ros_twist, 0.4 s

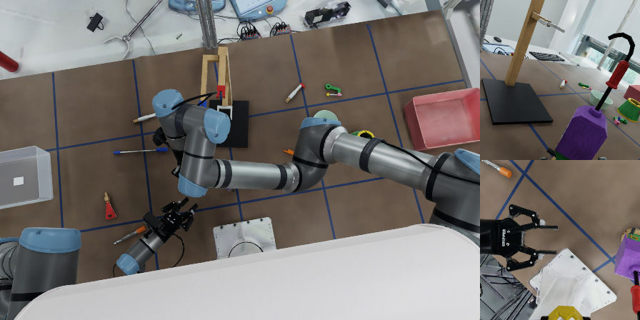R 299 116 399, -50 -2 -87, 59 -74 -32, 34. L 229 181 202, 58 -75 -32, -64 -66 40, 48. Camera 155 -8 1347, 18 -3 -98, -18 -98 -1

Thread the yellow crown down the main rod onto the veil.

right_twist: {linear: {x: -0.010, y: -0.047, z: -0.262}, angular: {x: 0.01, y: 0.01, z: -0.01}}
right_gripper: {position: 0.000}
left_twist: {linear: {x: 0.000, y: 0.000, z: 0.000}, angular: {x: 0.00, y: 0.00, z: 0.00}}
left_gripper: {position: 0.048}
